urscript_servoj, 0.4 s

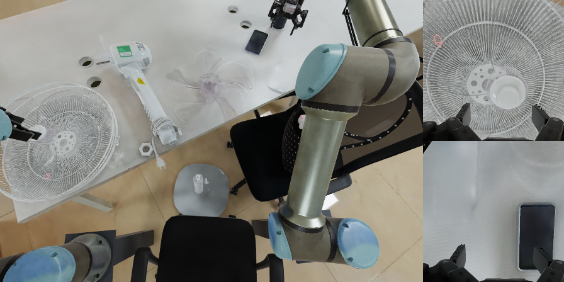R joints 80 -37 41 -95 -91 20, 837 -399 121, 0 0 -100, 49 87 0, 87. L joints 98 -98 125 -125 -99 50, 406 532 156, 15 -13 -98, 68 74 0, 80. Camera 92 2 767, 35 -7 -93, -9 -100 4
servoj([1.3986, -0.6462, 0.7240, -1.6518, -1.5845, 0.3472]) # right
rq_move(1) # right
servoj([1.7075, -1.7096, 2.1812, -2.1751, -1.7329, 0.8806]) # left
rq_move(21) # left

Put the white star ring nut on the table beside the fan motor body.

rq_move(0) # right
servoj([1.3984, -1.8153, 2.2464, -2.1101, -1.6686, 0.8334]) # left
rq_move(22) # left
